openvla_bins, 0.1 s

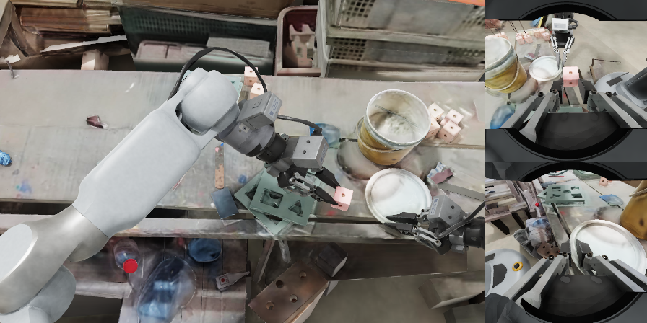R 287 117 910, -75 -4 66, 42 -80 43, 13. L 165 59 833, 76 53 36, -35 81 -47, 29. Camera 860, 0 -50 -87

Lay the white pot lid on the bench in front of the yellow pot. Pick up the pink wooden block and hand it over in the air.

128 128 128 128 128 128 22 128 128 128 128 128 128 47
